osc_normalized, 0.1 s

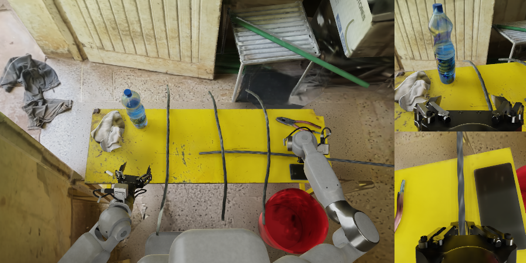R 513 -496 26, 15 -30 -94, -98 11 -19, 12. L 422 211 220, 81 -11 -57, -13 -99 0, 88. Camera 68 9 1407, 38 -2 -92, -1 -100 2

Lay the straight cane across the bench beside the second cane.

[-0.020, -0.083, 0.006, -0.005, -0.003, -0.007, 1.00, 0.000, 0.000, 0.000, 0.000, 0.000, 0.000, -1.00]
